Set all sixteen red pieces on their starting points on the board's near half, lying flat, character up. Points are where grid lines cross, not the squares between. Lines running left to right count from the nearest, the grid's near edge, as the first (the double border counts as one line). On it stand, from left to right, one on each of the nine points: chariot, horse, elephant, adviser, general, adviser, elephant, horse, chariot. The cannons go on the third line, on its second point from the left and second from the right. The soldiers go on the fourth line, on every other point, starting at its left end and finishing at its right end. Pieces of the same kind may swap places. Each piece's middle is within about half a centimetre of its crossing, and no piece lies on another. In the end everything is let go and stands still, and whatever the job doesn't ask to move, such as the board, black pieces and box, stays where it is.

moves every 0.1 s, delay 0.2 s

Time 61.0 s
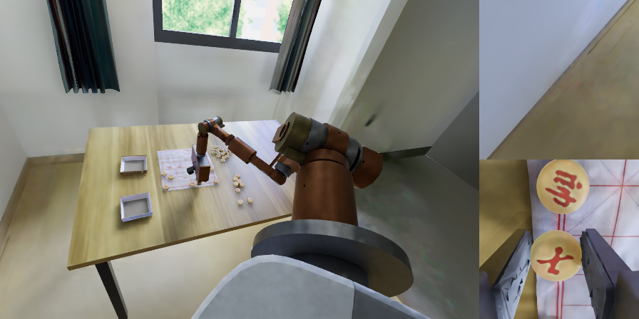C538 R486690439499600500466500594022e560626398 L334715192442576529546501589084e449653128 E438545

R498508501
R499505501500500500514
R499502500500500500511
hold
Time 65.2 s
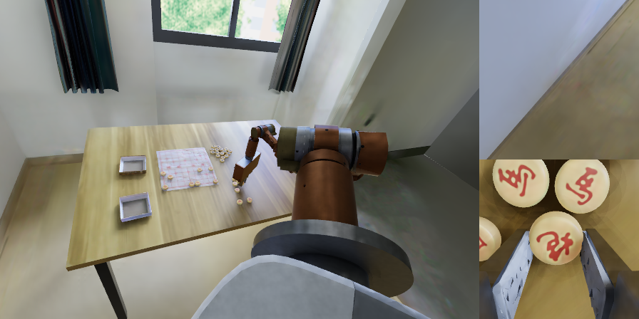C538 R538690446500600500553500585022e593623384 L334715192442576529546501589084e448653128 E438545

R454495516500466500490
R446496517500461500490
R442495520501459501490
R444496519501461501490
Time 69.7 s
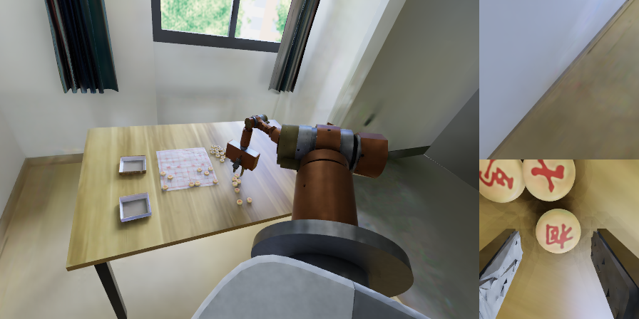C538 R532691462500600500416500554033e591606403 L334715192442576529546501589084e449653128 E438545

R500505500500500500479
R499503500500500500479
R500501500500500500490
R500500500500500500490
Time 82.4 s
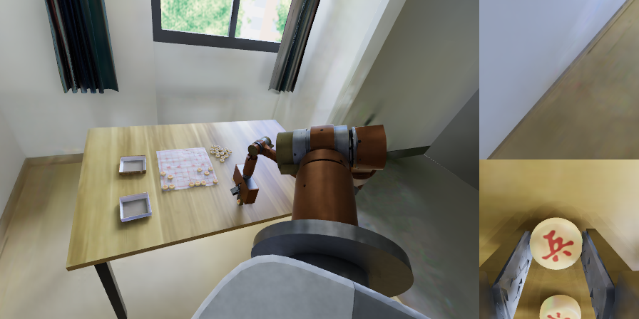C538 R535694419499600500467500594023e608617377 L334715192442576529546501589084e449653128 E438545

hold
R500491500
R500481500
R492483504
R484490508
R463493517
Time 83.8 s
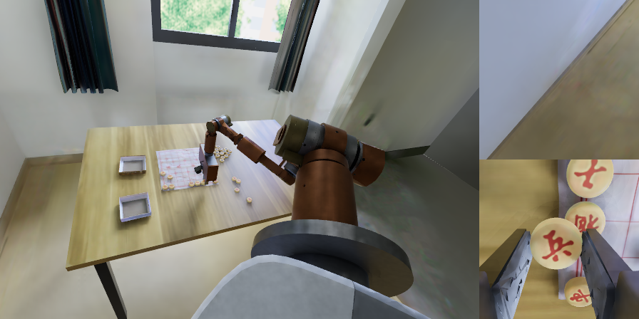C538 R491687439500600500467500594023e564624398 L334715191442576529546501589084e449653127 E438545

R439499527
R457501518
R475504510
R485505504
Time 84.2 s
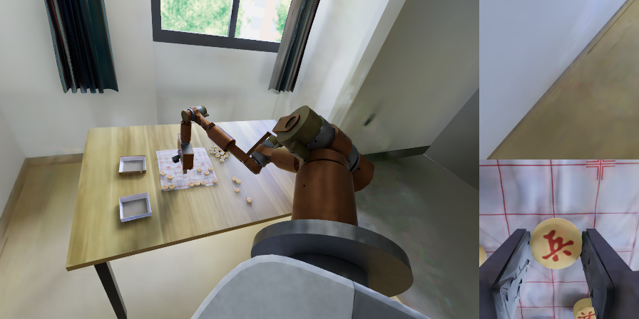C538 R465686451499600500467500594023e537621403 L334715191442576529546501589084e449653127 E438545

R491506501
R495505500
R497503500
hold
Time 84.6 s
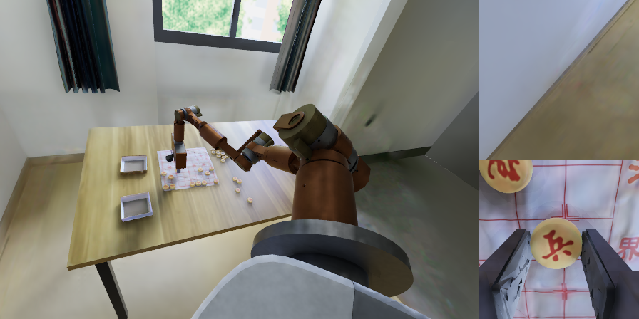C538 R460689453499600500467500594023e529620403 L334715191442576529546501589084e449653127 E438545

hold
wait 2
R499503501
R498506501
R498507501
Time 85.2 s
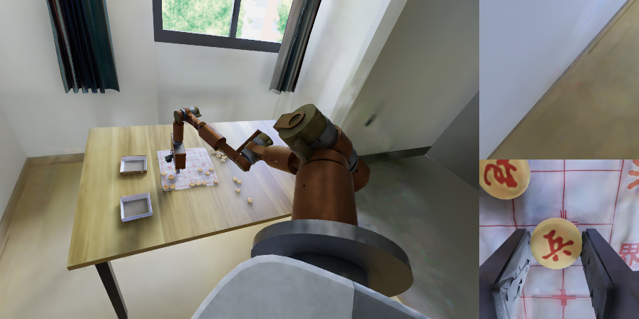C538 R460690453499600500467500594023e528620403 L334715191442576529546501589084e449653127 E438545

R497508501
R498505501500500500514
R499502500500500500510
hold
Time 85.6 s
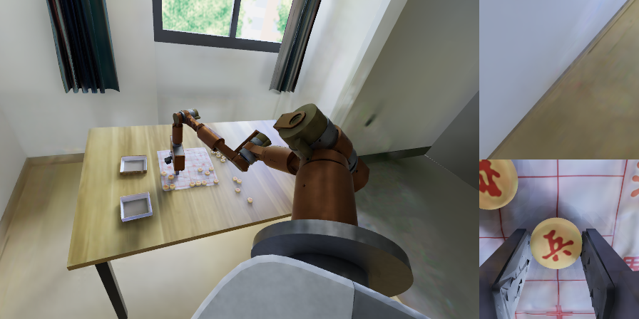C538 R459693454499600500467500594027e527620403 L334715191442576529546501589084e449653127 E438545

hold
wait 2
R500491500
R501481500
R509484500500502500500
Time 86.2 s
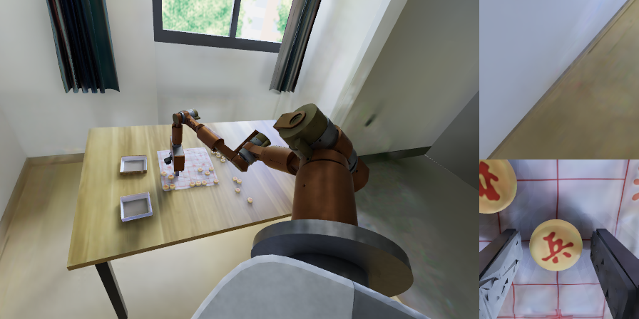C538 R459693453500600500467500594033e527620403 L334715191442576529546501589084e449653127 E438545

R516489501500504500500
R534494501500508500500
R551496502500513500500
R560498502500515499500
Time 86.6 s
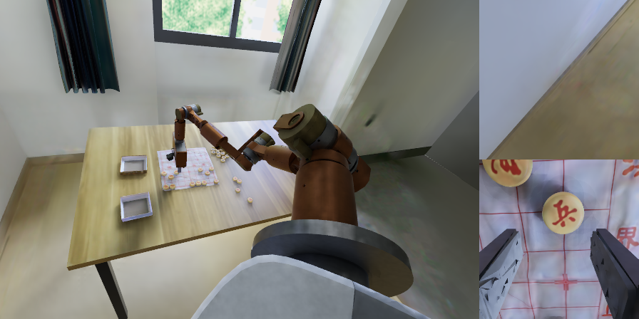C538 R463687453499600500471500596033e532620404 L334715191442576529546501589084e449653127 E438545

R563500502500515499500
R563500502500515500500
R565500502500516500500
R563500501500516499500
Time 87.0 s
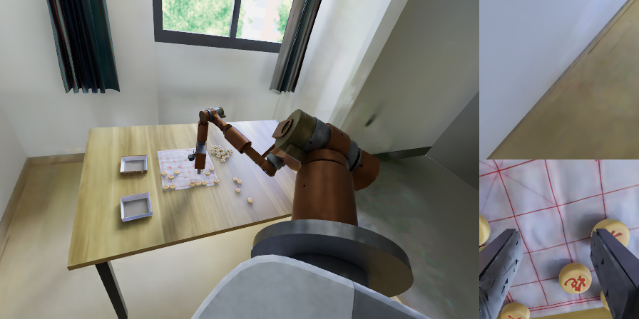C538 R488686454499600500494500600033e554621403 L334715192442576529546501589084e449653128 E438545

R563500501500515499500
R562501501500515500500
R560503500499515499500
R541505500499510499500
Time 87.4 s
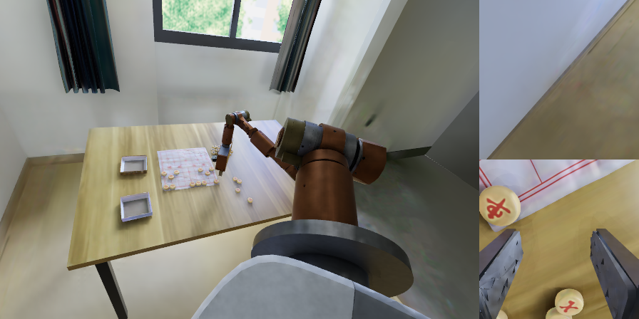C538 R514685456500600500517500598033e576620399 L334715192442576529546501589084e448653128 E438545

R525507500500505500500
R509509499
R499510498
R497506499
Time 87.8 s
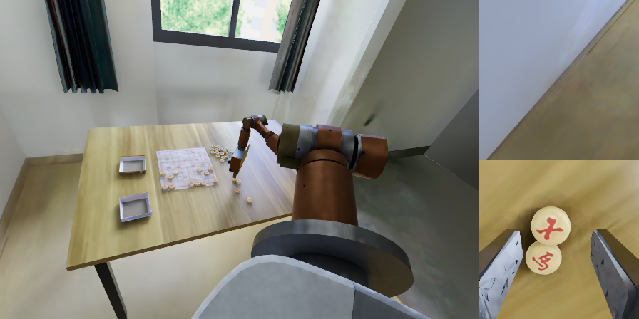C538 R530688456500600500530500595033e587618395 L334715192442576529546501589084e449653128 E438545

hold
hold
hold
R499505500
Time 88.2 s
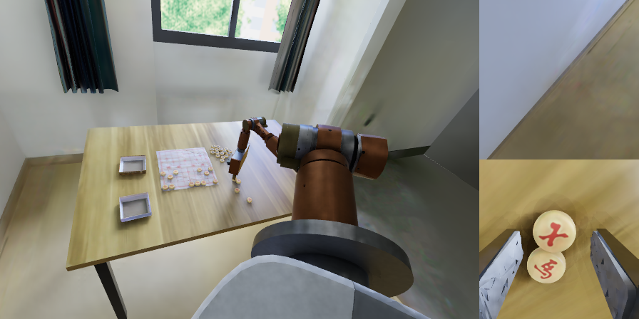C538 R529689455499600500530500595033e587619394 L334715192442576529546501589084e449653128 E438545

R499511499
R499511499
R499509500
R499505500500500500479
R500502500500500500479
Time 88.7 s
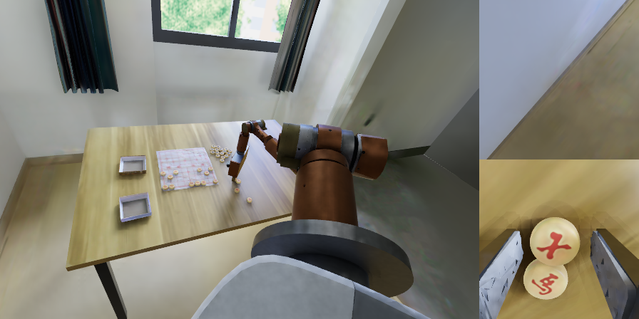C538 R529693455499600500530500595033e586620393 L334715192442576529546501589084e449653128 E438545

R500501500500500500490
R500500500500500500490
R500500500500500500490
hold
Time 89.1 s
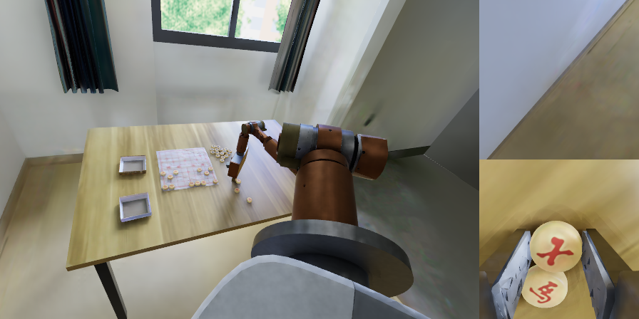C538 R529694456499600500530500595023e586620393 L334715192442576529546501589084e449653128 E438545

R499491500
R500481500
R493483497500498500490
R485488495500495500490
R468493488500489500490
R453495482500484500490
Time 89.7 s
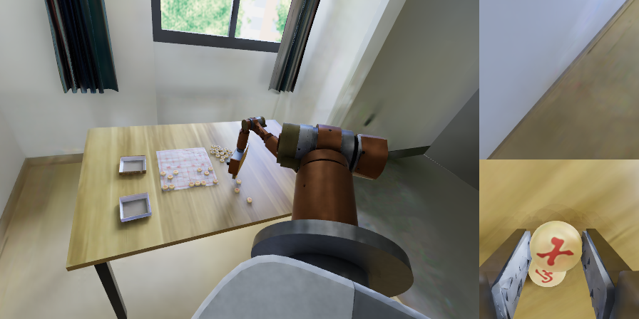C538 R527689455500600500528500596023e585619394 L334715192442576529546501589084e449653128 E438545

R446496480500482500490
R442497479500480500490
R442496479501481501490
R441496479501481501490
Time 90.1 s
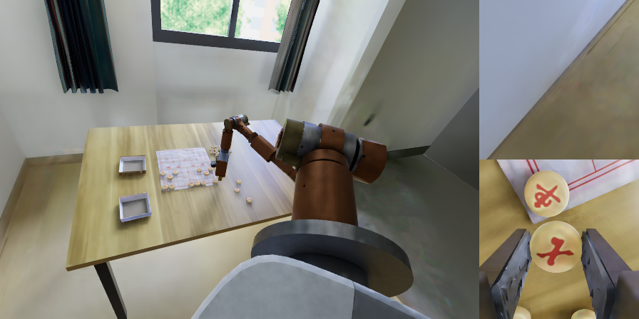C538 R508687447501600499504501600023e574622397 L334715192442576529546501589084e449653127 E438545

R444498479500481500490
R446499480500482500490
R461501487500488501490
R478505492500493501490
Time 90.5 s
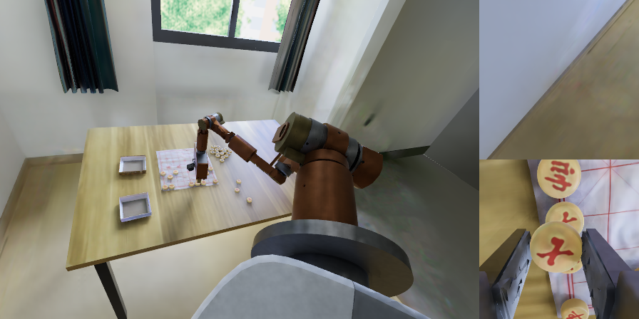C538 R484686437500600500475500597023e559625398 L334715191442576529546501589084e449653127 E438545

R487507496500497500490
R492507500
R496505500
R498502500
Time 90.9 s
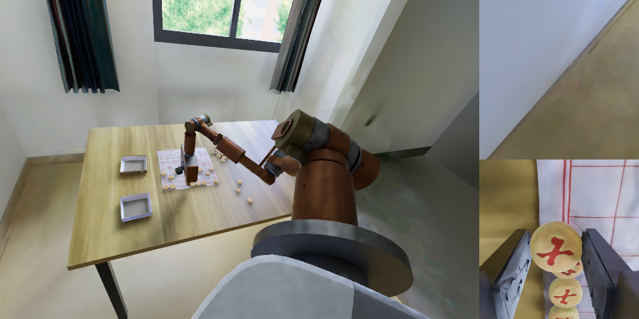C538 R475688434500600500466500594023e550627398 L334715192442576529546501589084e449653127 E438545

hold
hold
hold
hold
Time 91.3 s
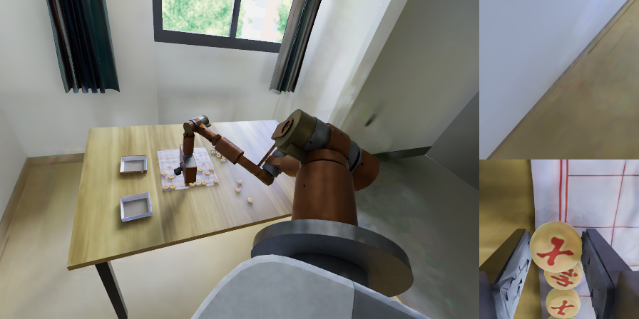C538 R474689434500600500466500594023e549627398 L334715192442576529546501589084e449653127 E438545

R499504501
R497508502
R497509501
R498508501
R499505501500500500514
R499503500500500500510
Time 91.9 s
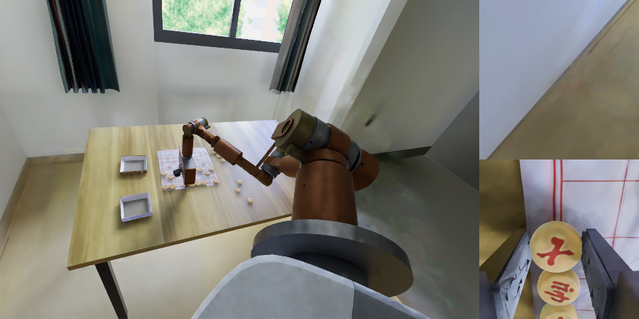C538 R473692435500600500466500594023e548628397 L334715192442576529546501589084e449653127 E438545

hold
hold
hold
hold
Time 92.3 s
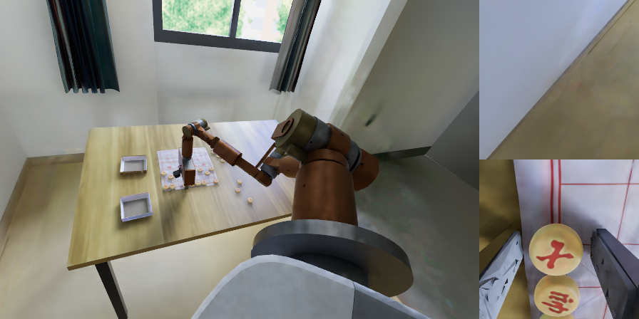C538 R472694435500600500466500594033e548628397 L334715192442576529546501589084e449653127 E438545

R500490501
R500481500
R509484500
R516488501
R538493502
R554496502
